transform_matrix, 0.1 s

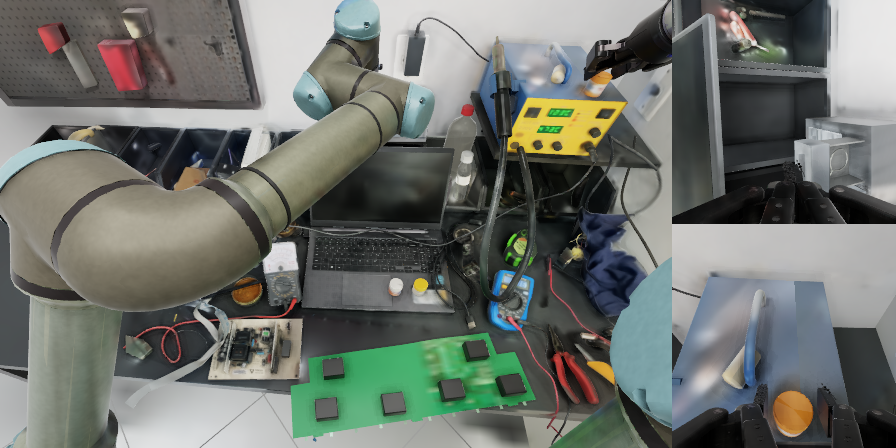R 748 -421 424, 65 0 -76, 0 -100 0, 43. L 808 37 259, 42 -1 -91, 91 -2 42, 0. Camera 80 11 760, 62 8 -78, 9 -100 -3
right matrix: 0.763 0.004 0.646 0.748 0.001 -1.000 0.005 -0.421 0.646 -0.003 -0.763 0.424; gripper: 0.043
left matrix: 0.019 0.908 0.419 0.808 1.000 -0.016 -0.011 0.037 -0.004 0.419 -0.908 0.259; gripper: 0.000

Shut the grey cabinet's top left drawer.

right matrix: 0.764 0.004 0.645 0.748 0.001 -1.000 0.005 -0.421 0.645 -0.004 -0.764 0.424
left matrix: 0.018 0.907 0.420 0.824 1.000 -0.015 -0.011 0.037 -0.004 0.420 -0.908 0.253
